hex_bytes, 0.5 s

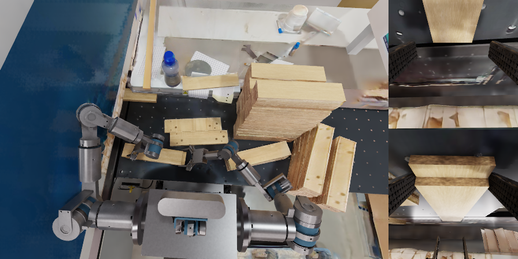R -74 1229 262, -68 73 9, -13 1 -99, 91. L -371 1146 306, -60 80 8, -14 0 -99, 91. Camera 1241, 1 94 35, 100 -1 0

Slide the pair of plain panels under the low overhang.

8357F77D8800800800000800800800800800800000
